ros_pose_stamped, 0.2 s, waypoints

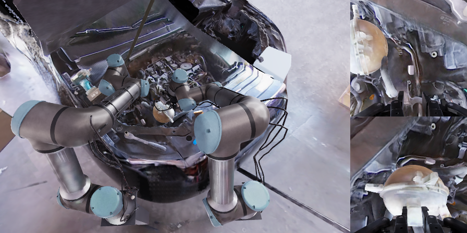R 555 44 67, 12 21 -97, 74 64 23, 24. L 585 256 103, -2 -9 -100, -44 89 -7, 33. Camera -126 22 1090, 51 -1 -86, -4 -100 -1
right_pose: {position: {x: 0.5550, y: 0.0441, z: 0.0672}, orientation: {x: 0.409, y: 0.904, z: 0.121, w: 0.010}}
right_gripper: {position: 0.0241}
left_pose: {position: {x: 0.5848, y: 0.2565, z: 0.1034}, orientation: {x: 0.226, y: -0.973, z: 0.040, w: 0.020}}
left_gripper: {position: 0.0330}

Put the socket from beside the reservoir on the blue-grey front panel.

right_pose: {position: {x: 0.5553, y: 0.0367, z: 0.0692}, orientation: {x: 0.410, y: 0.904, z: 0.121, w: 0.011}}
right_gripper: {position: 0.0000}
left_pose: {position: {x: 0.5849, y: 0.2565, z: 0.1035}, orientation: {x: 0.226, y: -0.973, z: 0.041, w: 0.020}}
left_gripper: {position: 0.0335}
